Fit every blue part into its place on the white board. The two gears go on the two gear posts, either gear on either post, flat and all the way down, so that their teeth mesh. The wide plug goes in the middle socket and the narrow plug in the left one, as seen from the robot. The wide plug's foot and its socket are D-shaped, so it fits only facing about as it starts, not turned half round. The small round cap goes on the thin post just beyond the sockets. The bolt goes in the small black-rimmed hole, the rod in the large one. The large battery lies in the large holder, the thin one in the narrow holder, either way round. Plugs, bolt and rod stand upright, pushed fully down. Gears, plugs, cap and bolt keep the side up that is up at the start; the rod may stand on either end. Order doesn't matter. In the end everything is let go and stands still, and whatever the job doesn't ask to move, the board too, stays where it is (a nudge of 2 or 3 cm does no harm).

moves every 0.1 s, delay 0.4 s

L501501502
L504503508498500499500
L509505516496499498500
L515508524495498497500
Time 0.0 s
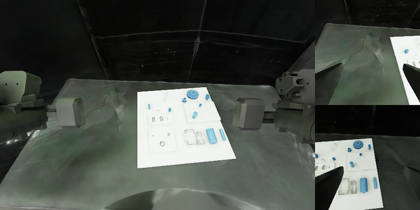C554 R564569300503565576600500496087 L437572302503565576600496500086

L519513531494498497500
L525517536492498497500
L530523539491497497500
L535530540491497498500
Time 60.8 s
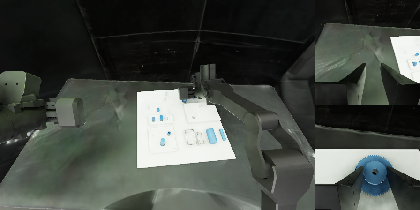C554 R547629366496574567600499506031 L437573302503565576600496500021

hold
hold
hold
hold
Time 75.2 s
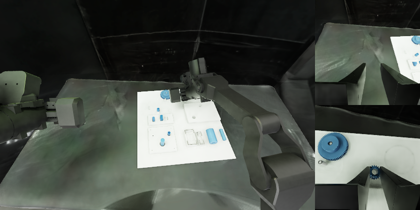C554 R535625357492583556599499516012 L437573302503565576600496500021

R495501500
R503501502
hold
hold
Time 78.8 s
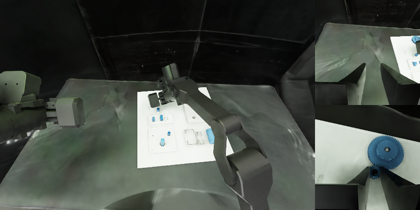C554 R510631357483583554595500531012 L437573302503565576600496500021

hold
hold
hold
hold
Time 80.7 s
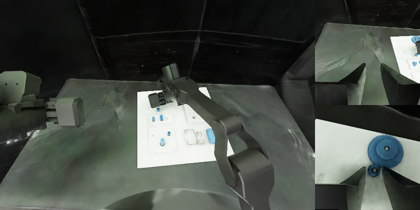C554 R510630356483583554595499531024 L437573302503565576600496500021

hold
R506499499499500499500
R520498494498502498500
R541496487496505498500
R558496478493506497500
R570496468491508496500
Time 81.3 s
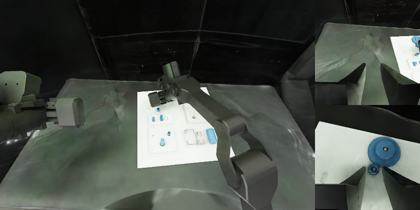C554 R511628355483583554595499531024 L437573302503565576600496500021

R575496457489509496500
R574498447488509497500
R570500440488509498500
R561502437489508498500
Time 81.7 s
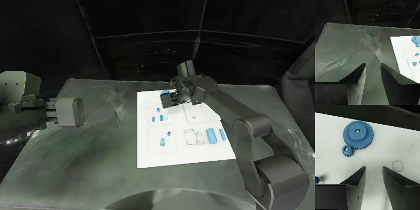C554 R528626349490587549597498524024 L437573302503565576600496500021

R550504438490508499500
R538505445491507500500
R527504456493505500500
R514502473496503500500
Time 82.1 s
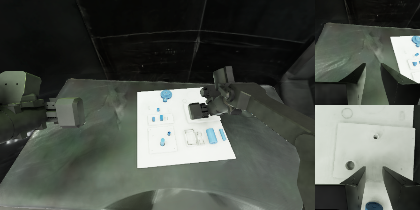C554 R556624327498594535599497512024 L437573302503565576600496500021

R505501489
R502500497
hold
hold
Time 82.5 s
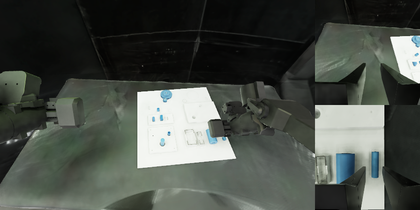C554 R570625307501597525600498504024 L437573302503565576600496500021

hold
hold
R500504502500500500506
R499507503500500500506
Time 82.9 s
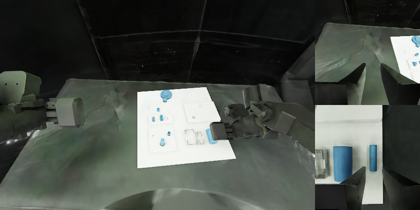C554 R570625305501597524600498504024 L437573302503565576600496500021

R500509503
R500508503
R500507503
R500506503
R501506502
R500505502
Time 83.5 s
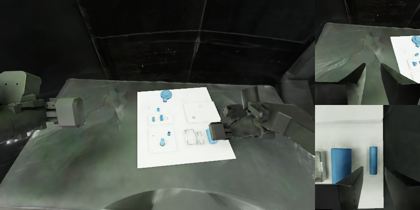C554 R570627306501597525600498504030 L437573302503565576600496500021

R500505502
R500505502
R501504501
R501503501
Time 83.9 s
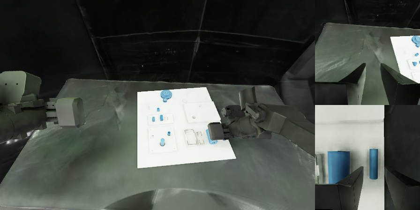C554 R570630307501597525600498504030 L437573302503565576600496500021

R500504501
R500505502
R500505502
R500504502
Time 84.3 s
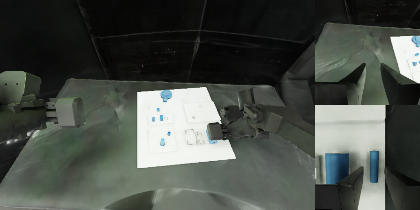C554 R570631308501597525600498504030 L437573302503565576600496500021

R500505502
R501505502
R500503501
R500501500
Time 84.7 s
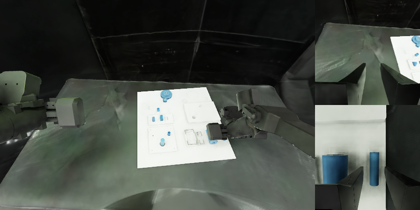C554 R570633309501597524600498504030 L437573302503565576600496500021

hold
hold
hold
R500500501501500501479
